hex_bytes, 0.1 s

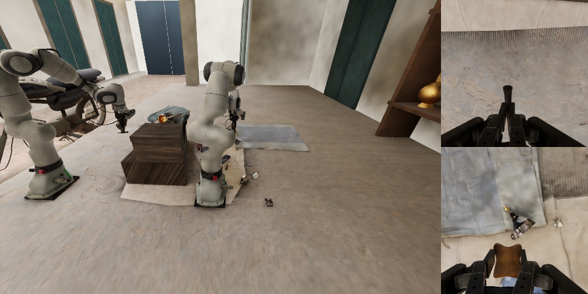R 117 638 1395, 4 100 -1, -16 0 -99, 41. L -744 571 1262, -14 99 1, 1 1 -100, 8. Camera 745, 0 49 87, 100 0 0

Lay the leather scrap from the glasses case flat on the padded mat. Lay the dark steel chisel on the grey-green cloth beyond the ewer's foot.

8537BF8078038057EFFF37FF7F27A381080B84DFFD
